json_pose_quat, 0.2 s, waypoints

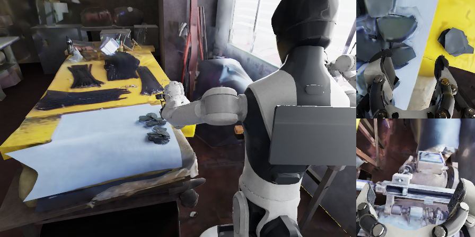R 458 -350 366, 78 22 -59, 27 -96 0, 120. L 599 449 60, 36 20 -91, 47 -88 0, 61. Camera -663 422 780, 86 -3 -51, -4 -100 1
{"right": {"position": [0.458, -0.350, 0.366], "rotation": [0.061, -0.883, -0.119, -0.449], "gripper": 0.120}, "left": {"position": [0.599, 0.449, 0.060], "rotation": [0.053, -0.949, -0.235, -0.203], "gripper": 0.061}}

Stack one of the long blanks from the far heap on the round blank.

{"left": {"position": [0.591, 0.458, 0.054], "rotation": [0.052, -0.949, -0.237, -0.202]}}
